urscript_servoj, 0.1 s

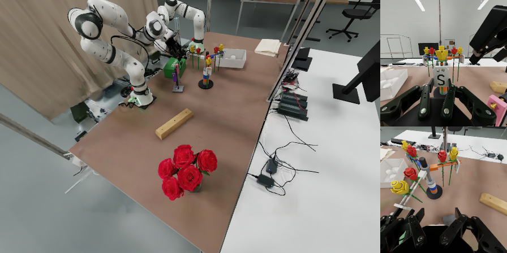R joints 71 -42 -2 -163 -43 136 80, 215 -186 298, 54 16 -82, 29 -96 0, 87. L joints 19 -67 -108 -116 26 129 -116, 184 -58 242, 99 0 -13, 0 -100 -1, 43. Camera 871 -1132 882, -33 50 -80, 86 50 -5
servoj([1.2457, -0.7283, -0.0403, -2.8428, -0.7484, 2.3662, 1.4043]) # right
rq_move(0) # right
servoj([0.3304, -1.1726, -1.8793, -2.0204, 0.4574, 2.2452, -2.0248]) # left
rq_move(129) # left

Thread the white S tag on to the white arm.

rq_move(2) # right
servoj([0.3377, -1.1728, -1.8792, -2.0245, 0.4580, 2.2523, -2.0239]) # left
rq_move(245) # left
